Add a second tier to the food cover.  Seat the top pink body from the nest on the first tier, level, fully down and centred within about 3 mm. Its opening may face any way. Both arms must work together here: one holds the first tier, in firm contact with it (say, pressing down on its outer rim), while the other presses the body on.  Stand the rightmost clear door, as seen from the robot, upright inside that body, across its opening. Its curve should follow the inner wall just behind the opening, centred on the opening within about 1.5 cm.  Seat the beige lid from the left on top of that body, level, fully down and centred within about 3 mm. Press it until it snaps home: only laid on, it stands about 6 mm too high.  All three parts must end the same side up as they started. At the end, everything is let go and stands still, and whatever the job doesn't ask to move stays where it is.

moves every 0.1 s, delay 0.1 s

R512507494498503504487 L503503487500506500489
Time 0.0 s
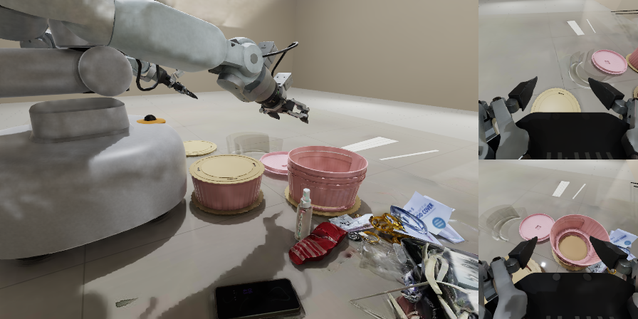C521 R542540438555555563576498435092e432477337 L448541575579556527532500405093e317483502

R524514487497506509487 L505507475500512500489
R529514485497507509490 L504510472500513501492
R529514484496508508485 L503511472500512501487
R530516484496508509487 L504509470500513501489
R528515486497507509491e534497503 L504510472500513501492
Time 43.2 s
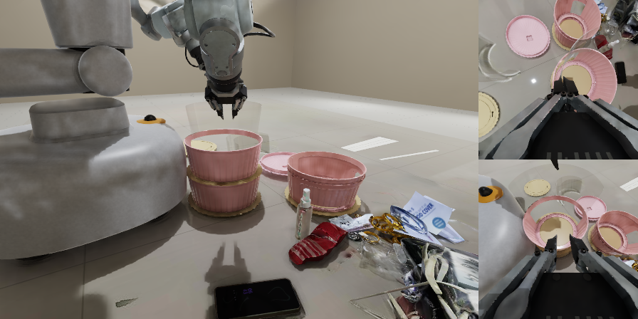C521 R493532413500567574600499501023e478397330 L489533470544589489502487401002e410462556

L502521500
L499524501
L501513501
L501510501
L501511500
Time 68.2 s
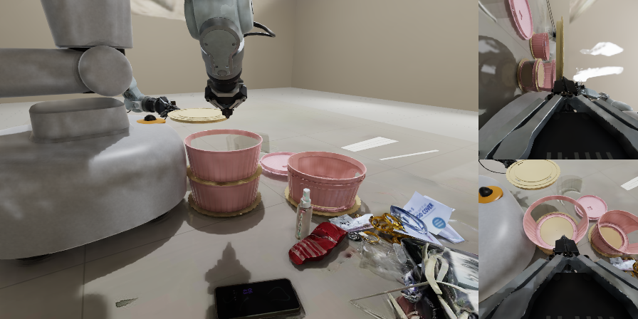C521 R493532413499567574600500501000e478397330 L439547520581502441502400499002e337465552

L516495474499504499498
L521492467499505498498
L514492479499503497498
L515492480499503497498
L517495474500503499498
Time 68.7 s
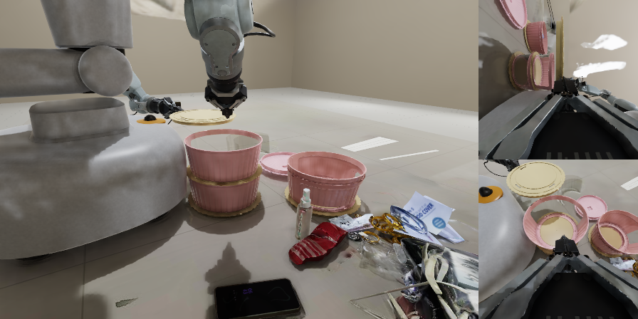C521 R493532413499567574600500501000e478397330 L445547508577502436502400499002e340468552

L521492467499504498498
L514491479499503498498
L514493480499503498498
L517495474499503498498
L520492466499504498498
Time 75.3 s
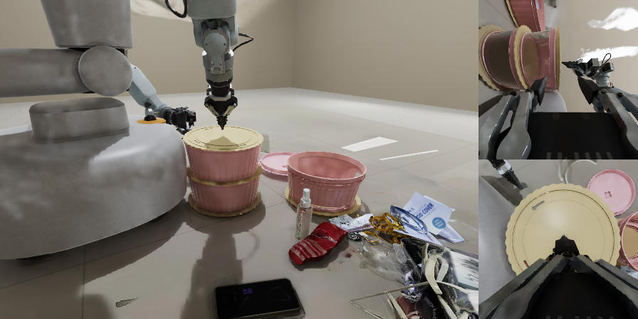C521 R487549444499587549600500501000e485432333 L460552477564499423500400500058e357481547

R501501499 L494505507
R501501499 L493505507
L495504504
L497505502
L498504501
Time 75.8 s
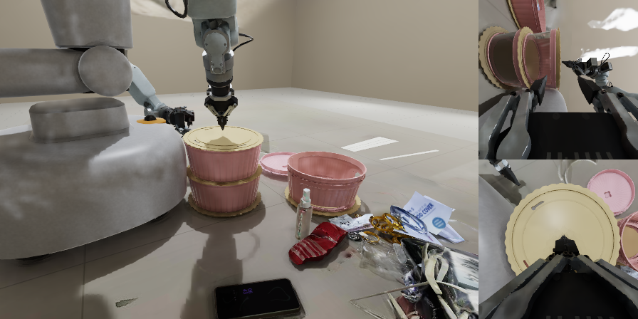C521 R488549444499587549600500501000e485432333 L458552480564500424500400500058e357480549

L498504501
L498504500
L498504500
L498503500
L498503500
L498503500
L498503500
L498503500
L499502500
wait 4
R500505499
R500511499
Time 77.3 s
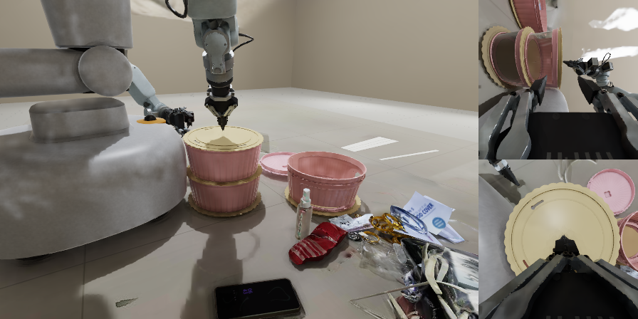C521 R488549444500587548600500501000e485432333 L458553480564500423500400500058e357480549

R500511500
R500507500
R499505500
R499506499
R499505499
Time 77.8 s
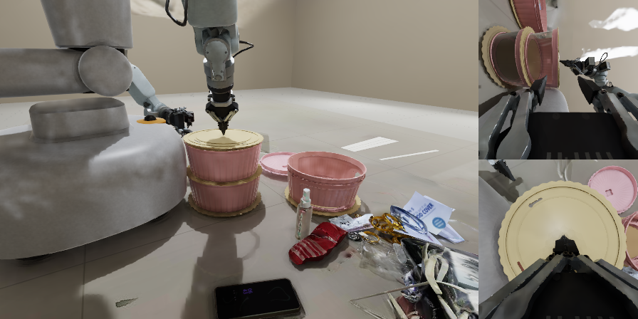C521 R488553444500587549600500501000e485434333 L458553480564500423501400500059e357480549

hold
R499485499500500500514
R499470498500500500505
R503464485506500500515
R505467469512500500512
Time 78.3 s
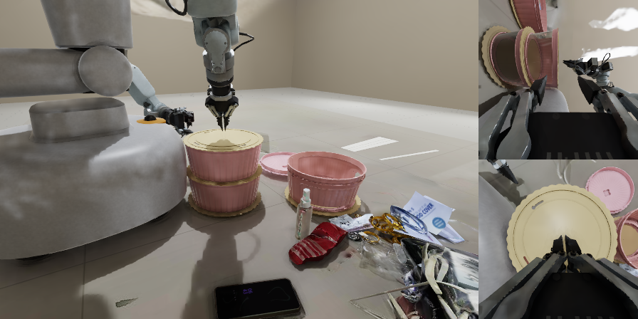C521 R488546443500587550600500501006e485428332 L458553480564500423501400500059e357480549

R506480456510500500532
R504488459508500501525
R504492463507500501516
R504495473504500500505
R503497477504501500523
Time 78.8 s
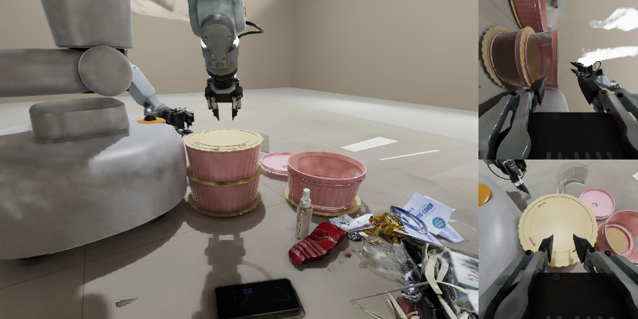C521 R491536426500576565600500501037e480404329 L458553480564500423501400500059e357480549

R502494482505500500522
R503497479503500501516
R503496485503500500505
R502497487503501500500
R501497490
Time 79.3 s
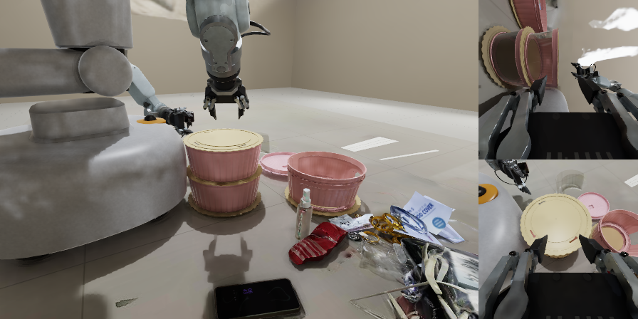C521 R492534418500571571600499501059e479398330 L458553480564500423501400500059e357480549

R501498490502500500500
R501497492
R501499491501500501500
R501498493502500501500
R501499494
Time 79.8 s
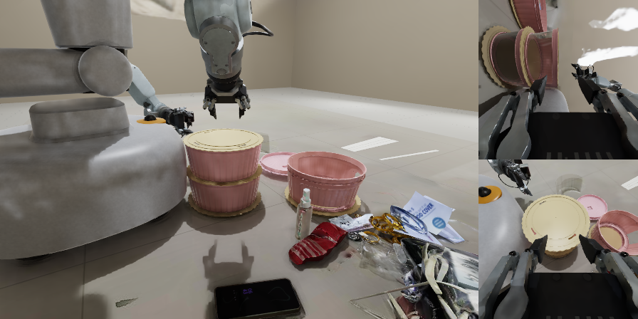C521 R493532414500568573600500501059e479397330 L458553480564500423501400500059e357480549

R500500497
hold
hold
hold
hold
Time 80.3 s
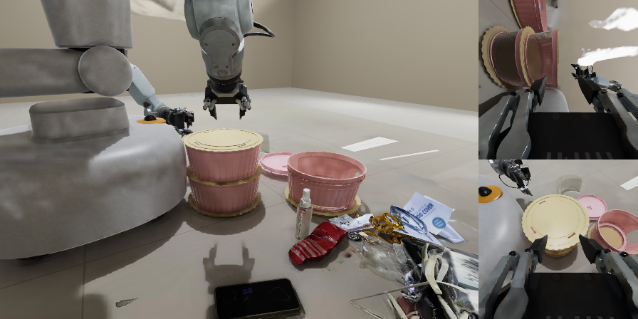C521 R493533413500568574600500501059e479397330 L458553480564500423501400500059e357480549

hold
hold
hold
hold
hold
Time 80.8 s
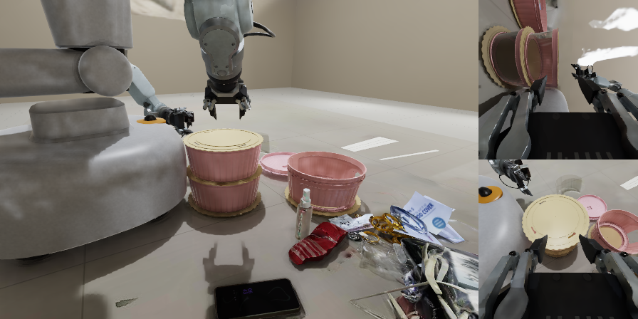C521 R493532413500568574600500500059e479396330 L458553480564500423501400500059e357480549

hold
hold
hold
hold
hold
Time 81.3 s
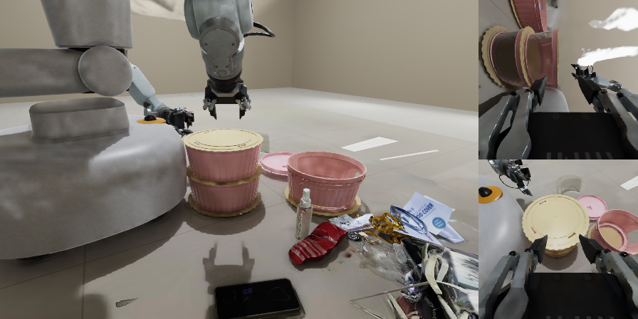C521 R493532413500568574600500500059e479396330 L458553480564500423501400500059e357480549

done
